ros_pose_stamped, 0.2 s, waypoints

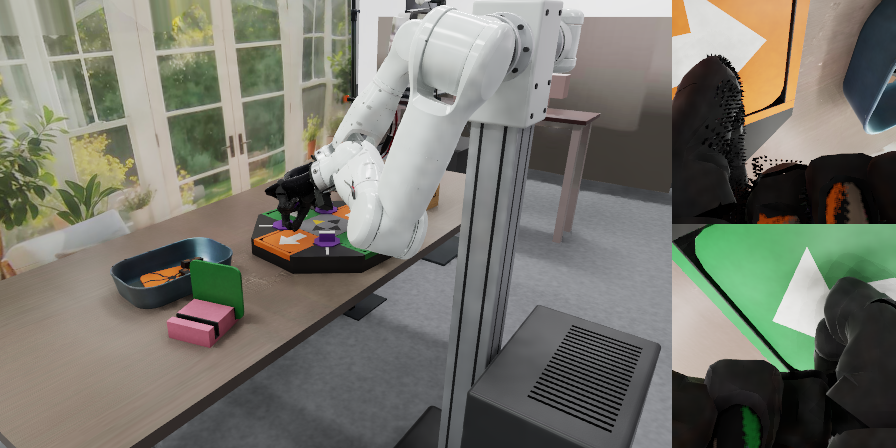R 557 -25 51, -12 23 -97, -88 -48 0, 0, tips 8 -150 185, 8 -140 173, 0 -131 118, 8 -123 102, 20 -127 101. L 453 97 73, 0 0 -100, 87 49 0, 0, tips -8 159 180, -5 147 170, -19 132 96, -3 134 89, 8 132 78. Camera -325 938 550, 56 -73 -38, -79 -61 0
right_pose: {position: {x: 0.5567, y: -0.0247, z: 0.0505}, orientation: {x: -0.852, y: 0.508, z: 0.112, w: 0.066}}
right_gripper: {position: 0.0000}
right_thumb: {thumb_x: 0.0080, thumb_y: -0.1501, thumb_z: 0.1850}
right_index: {index_x: 0.0084, index_y: -0.1398, index_z: 0.1728}
right_middle: {middle_x: 0.0003, middle_y: -0.1313, middle_z: 0.1184}
right_ring: {ring_x: 0.0083, ring_y: -0.1231, ring_z: 0.1023}
right_little: {little_x: 0.0201, little_y: -0.1269, little_z: 0.1008}
left_pose: {position: {x: 0.4526, y: 0.0974, z: 0.0728}, orientation: {x: -0.507, y: -0.862, z: 0.000, w: 0.002}}
left_gripper: {position: 0.0000}
left_thumb: {thumb_x: -0.0080, thumb_y: 0.1590, thumb_z: 0.1805}
left_index: {index_x: -0.0048, index_y: 0.1472, index_z: 0.1704}
left_middle: {middle_x: -0.0185, middle_y: 0.1323, middle_z: 0.0962}
left_ring: {ring_x: -0.0034, ring_y: 0.1338, ring_z: 0.0889}
left_little: {little_x: 0.0085, little_y: 0.1319, little_z: 0.0776}

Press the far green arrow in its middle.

right_pose: {position: {x: 0.5567, y: -0.0247, z: 0.0482}, orientation: {x: -0.853, y: 0.506, z: 0.112, w: 0.065}}
right_thumb: {thumb_x: 0.0079, thumb_y: -0.1502, thumb_z: 0.1850}
right_ring: {ring_x: 0.0084, ring_y: -0.1231, ring_z: 0.1024}
right_little: {little_x: 0.0202, little_y: -0.1269, little_z: 0.1009}
left_pose: {position: {x: 0.4537, y: 0.0982, z: 0.0741}, orientation: {x: -0.506, y: -0.862, z: -0.002, w: 0.001}}
left_thumb: {thumb_x: -0.0081, thumb_y: 0.1590, thumb_z: 0.1805}
left_middle: {middle_x: -0.0186, middle_y: 0.1323, middle_z: 0.0961}
